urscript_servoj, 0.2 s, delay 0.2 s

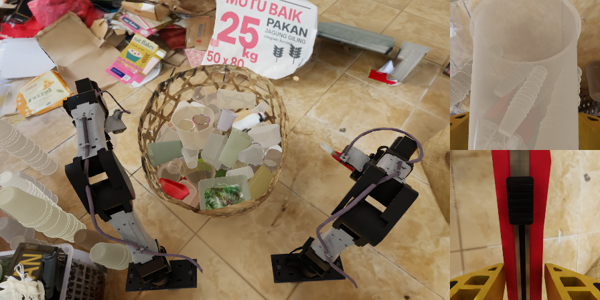R joints -47 92 56 -32 -18 -92, 280 -440 265, 48 -5 -88, 65 -65 39, 29. L joints 21 111 104 -65 -24 75, 383 439 371, 12 48 -87, -75 -53 -39, 76. Camera -144 14 1089, 54 -1 -84, -5 -100 -3
servoj([-0.8130, 1.6022, 0.9754, -0.5547, -0.3157, -1.6001]) # right
rq_move(175) # right
servoj([0.3592, 1.9361, 1.8138, -1.1373, -0.4118, 1.3126]) # left
rq_move(49) # left

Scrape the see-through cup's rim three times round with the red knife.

servoj([-0.9544, 1.8682, 1.0597, -0.5966, -0.1493, -1.5219]) # right
rq_move(184) # right
servoj([0.4161, 2.2585, 1.8693, -1.0049, -0.6669, 1.5670]) # left
rq_move(55) # left
